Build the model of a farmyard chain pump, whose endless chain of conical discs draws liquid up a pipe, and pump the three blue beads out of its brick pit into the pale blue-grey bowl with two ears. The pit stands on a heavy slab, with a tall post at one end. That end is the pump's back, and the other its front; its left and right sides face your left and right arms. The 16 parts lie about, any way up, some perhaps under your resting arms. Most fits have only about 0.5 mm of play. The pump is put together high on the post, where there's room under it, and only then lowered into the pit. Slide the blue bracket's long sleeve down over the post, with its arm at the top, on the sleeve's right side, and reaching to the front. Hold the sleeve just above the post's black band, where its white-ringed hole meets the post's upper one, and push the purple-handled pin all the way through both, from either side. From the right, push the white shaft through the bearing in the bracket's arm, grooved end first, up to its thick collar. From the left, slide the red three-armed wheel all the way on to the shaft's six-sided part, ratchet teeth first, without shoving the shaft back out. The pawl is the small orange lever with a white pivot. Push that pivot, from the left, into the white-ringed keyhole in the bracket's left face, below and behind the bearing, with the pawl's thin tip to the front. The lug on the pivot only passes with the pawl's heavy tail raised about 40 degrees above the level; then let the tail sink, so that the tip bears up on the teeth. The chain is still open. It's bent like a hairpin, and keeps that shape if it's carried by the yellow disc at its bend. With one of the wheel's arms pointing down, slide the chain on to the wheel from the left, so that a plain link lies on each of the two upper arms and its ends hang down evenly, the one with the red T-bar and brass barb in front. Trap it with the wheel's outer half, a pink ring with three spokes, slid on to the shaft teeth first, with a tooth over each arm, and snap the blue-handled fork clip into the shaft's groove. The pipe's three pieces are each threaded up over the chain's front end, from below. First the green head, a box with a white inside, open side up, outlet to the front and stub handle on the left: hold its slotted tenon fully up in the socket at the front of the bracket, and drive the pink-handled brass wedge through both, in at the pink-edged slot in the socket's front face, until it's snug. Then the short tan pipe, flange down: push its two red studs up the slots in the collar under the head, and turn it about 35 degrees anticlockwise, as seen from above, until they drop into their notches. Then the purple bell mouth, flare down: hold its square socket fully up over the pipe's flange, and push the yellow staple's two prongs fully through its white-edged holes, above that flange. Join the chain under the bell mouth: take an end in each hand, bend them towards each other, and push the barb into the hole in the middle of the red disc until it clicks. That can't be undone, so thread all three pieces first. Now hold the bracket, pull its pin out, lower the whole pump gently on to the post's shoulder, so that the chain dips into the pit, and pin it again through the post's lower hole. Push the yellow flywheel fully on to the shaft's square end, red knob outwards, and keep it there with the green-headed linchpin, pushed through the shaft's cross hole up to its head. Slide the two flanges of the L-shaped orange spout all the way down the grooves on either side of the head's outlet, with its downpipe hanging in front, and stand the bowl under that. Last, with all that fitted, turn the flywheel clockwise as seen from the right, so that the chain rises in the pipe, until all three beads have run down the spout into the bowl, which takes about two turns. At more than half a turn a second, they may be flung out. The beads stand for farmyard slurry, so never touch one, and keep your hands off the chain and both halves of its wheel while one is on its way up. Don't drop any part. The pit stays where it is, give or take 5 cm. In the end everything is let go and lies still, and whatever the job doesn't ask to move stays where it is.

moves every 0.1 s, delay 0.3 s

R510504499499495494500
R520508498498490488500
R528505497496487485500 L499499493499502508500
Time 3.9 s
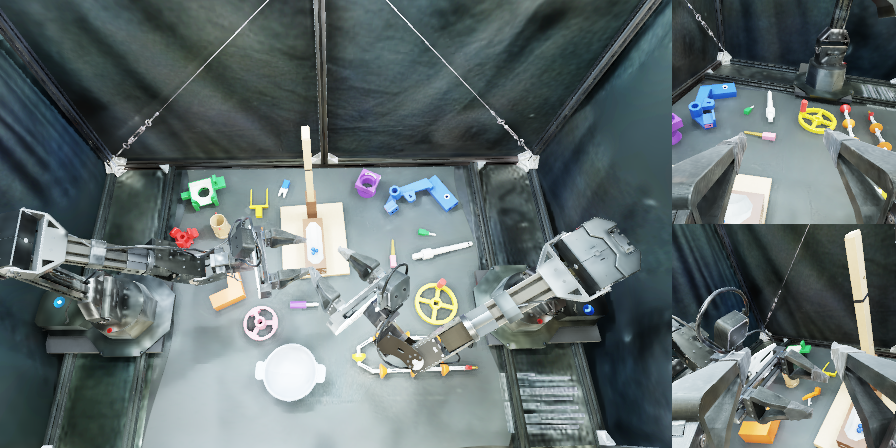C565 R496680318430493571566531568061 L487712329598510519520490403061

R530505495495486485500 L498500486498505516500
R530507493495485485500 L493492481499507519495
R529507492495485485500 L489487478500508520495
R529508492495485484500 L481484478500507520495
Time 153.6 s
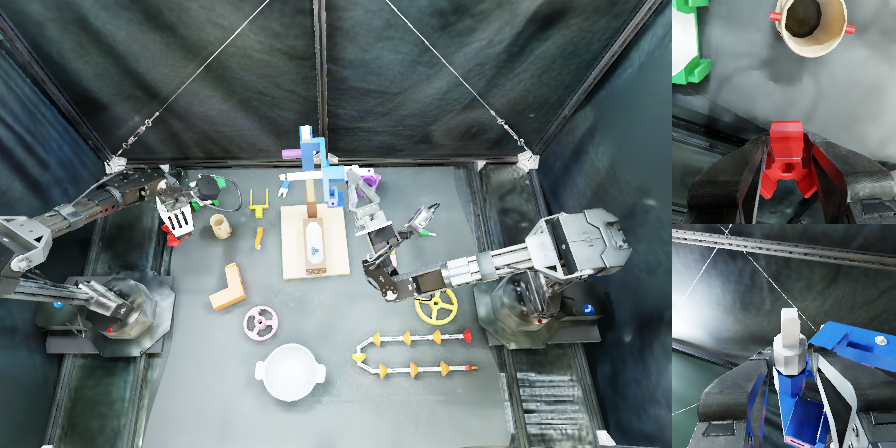C565 R506664356466457584492590543024 L405744359499600498547498412024

hold
hold
hold
hold
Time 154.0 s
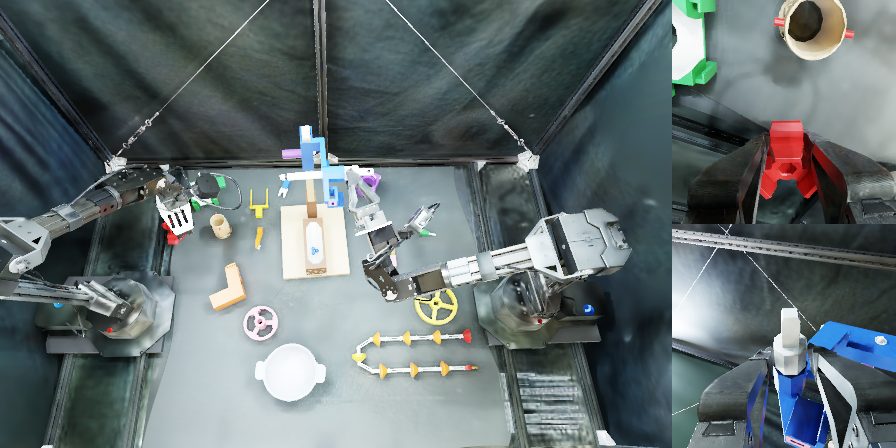C565 R506664356466457584492590543024 L406743359500600499547499412024

L509487498498497493490
L518475496495494486490
L524466496494492482490
L525464497493491480490
L526463496493492480490
L525463496493491480490
L526463495492492480490
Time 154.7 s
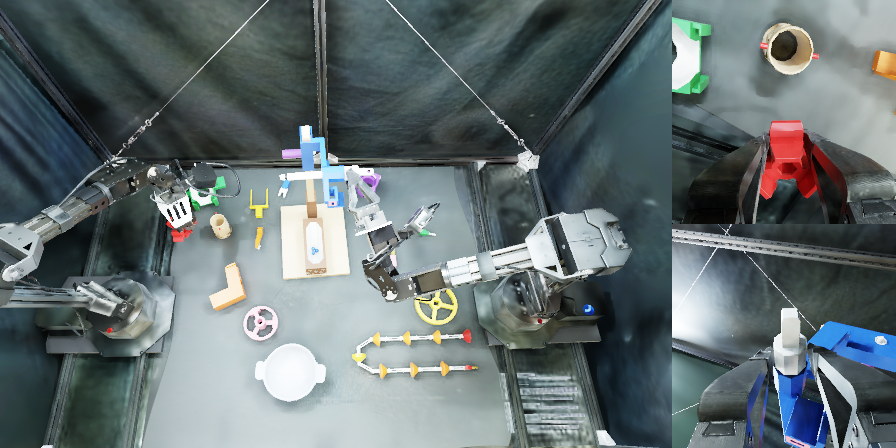C565 R506664356466457584492590543024 L412734358516599495551487415024

L526463495492492479490
L526463496493492479490
L526462497493491479490
L527461497493492479490
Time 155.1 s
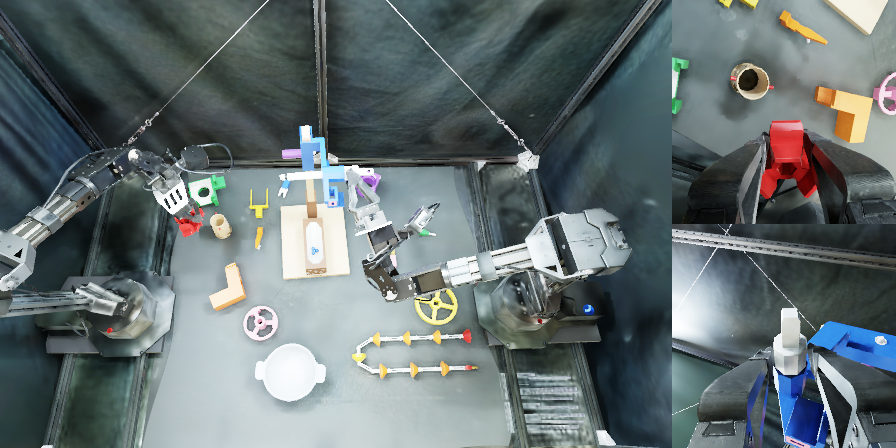C565 R506664356466457584492590543024 L420723357537592490554470421024

L527461497492492479490
L527461497493491479490
L526461497492491479490
L527461497492491479490
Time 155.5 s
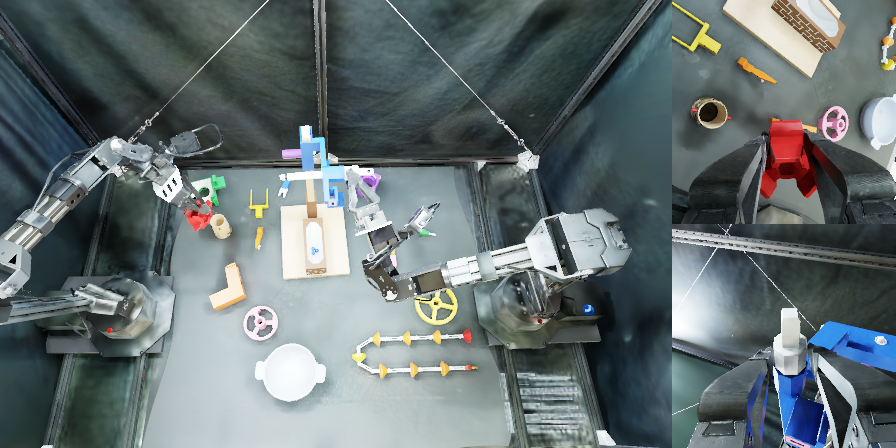C565 R506664356466457584492590543024 L429711355559580488551451429024

L526461498492491479490
L526460498493491479490
L526460497493492479490
L526462495492492479490
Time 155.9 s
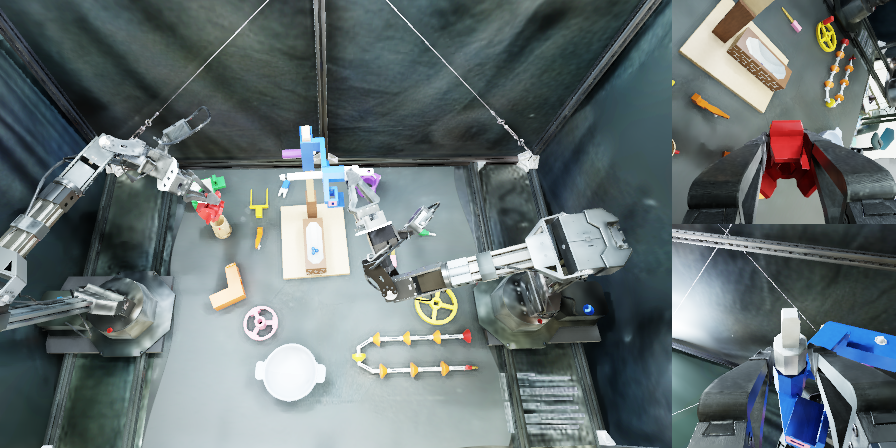C565 R506664356466457584492590543024 L439696354580559489542432440024

L527464494491492479490
L527464494491493479490
L526464495491493479490
L526464496491492480490
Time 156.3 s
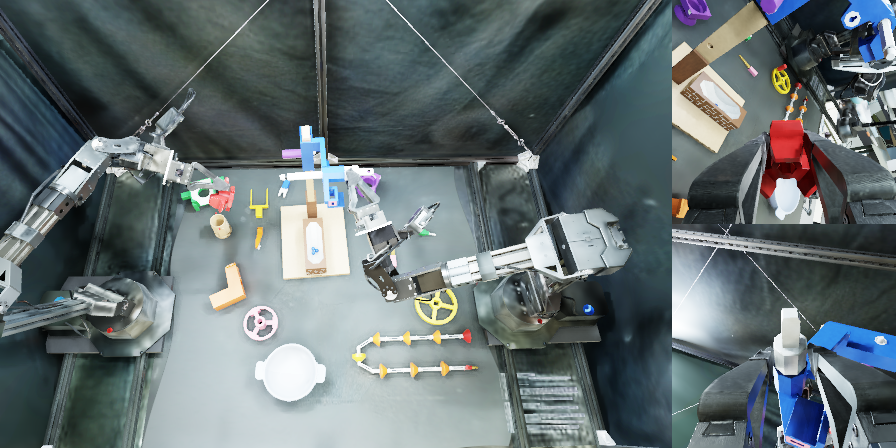C565 R506664356466457584492590543024 L448682353593537496530420448024

L526465495491492480490
L524474496493494485490
L520485498494496490490
L516493501496498494490
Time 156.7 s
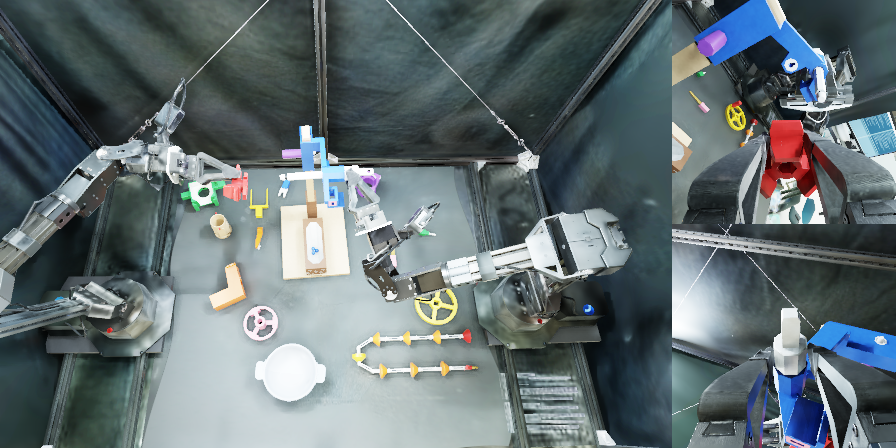C565 R506664356466457584492590543024 L457669352599513503512411457024

L513497502497498496490
L512500503498499498490
L512502501
L512502502
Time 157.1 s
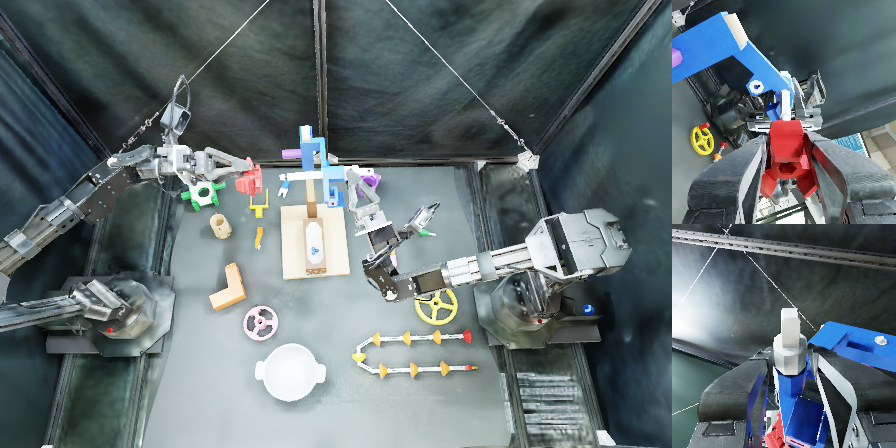C565 R506664356466457584492590543024 L463662351600501507503408461024

L511502502
L511501502
L510501501
L508502501
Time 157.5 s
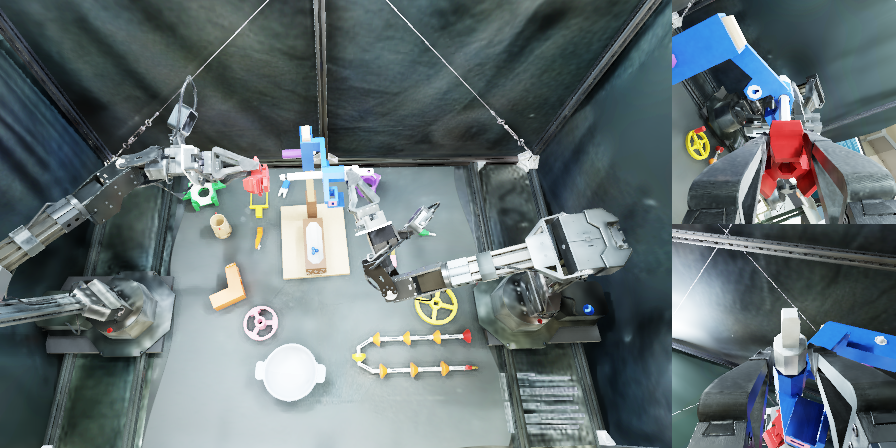C565 R506664356466457584492590543024 L466662351600499508502407462024

L505501501
L503500501
L503501501
L503501501
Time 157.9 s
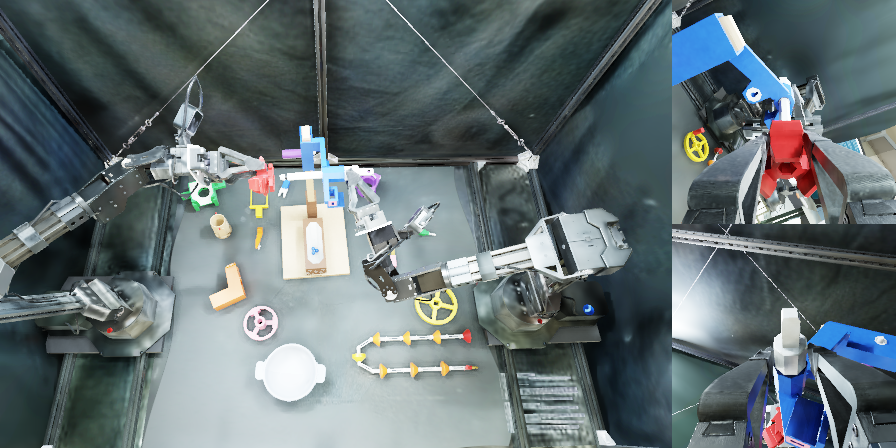C565 R506664356466457584492590543024 L469662352600499508502407463024

L503501501
L502500500
hold
hold
hold
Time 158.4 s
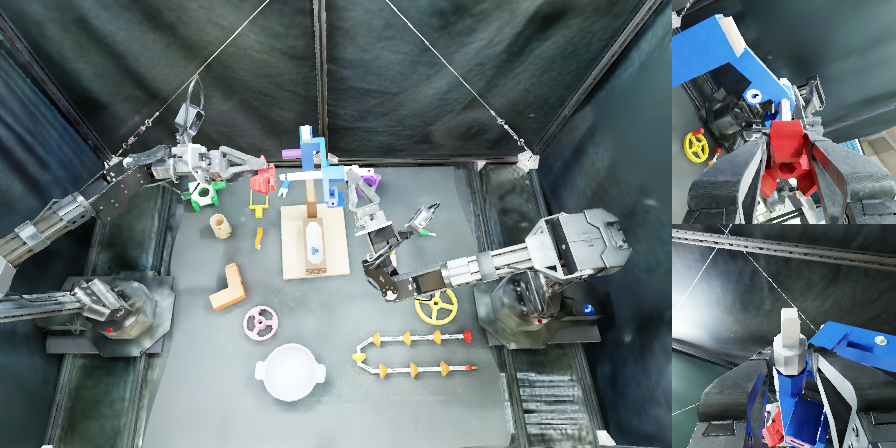C565 R506664356466457584492590543024 L469662352600499508502407463024

hold
hold
L502500500499500500490
L505500500498500499490
L504499500
L502499500
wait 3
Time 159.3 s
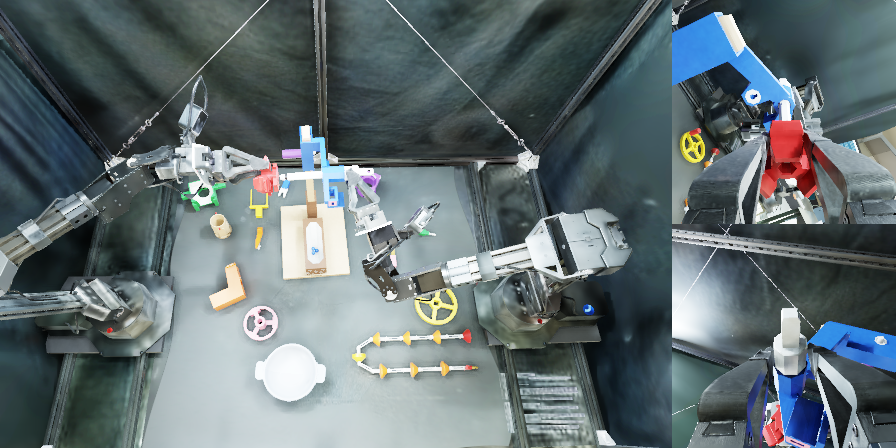C565 R506664356466457584492590543024 L471662352600498507501407464024

L501501500
L502501500
L504500500
L504499500
L504499500501501500490
L504499500
L505499500
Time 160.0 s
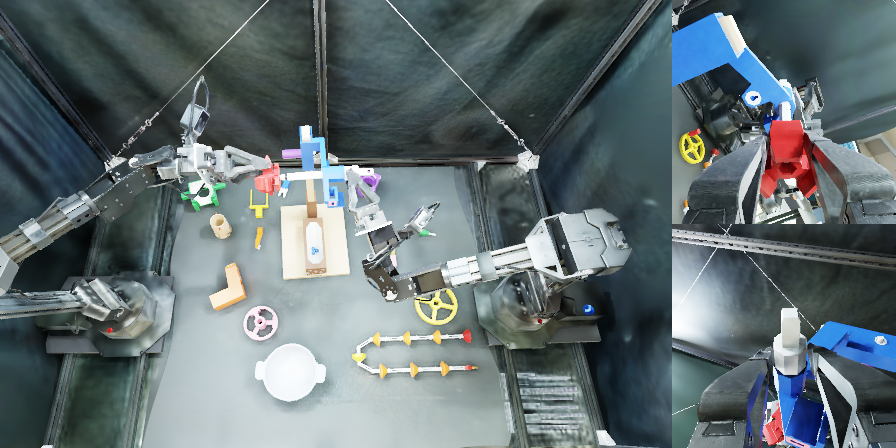C565 R506664356466457584492590543024 L471663352600498508501407465024

L507500500
L507500500
L507501500
L507501500
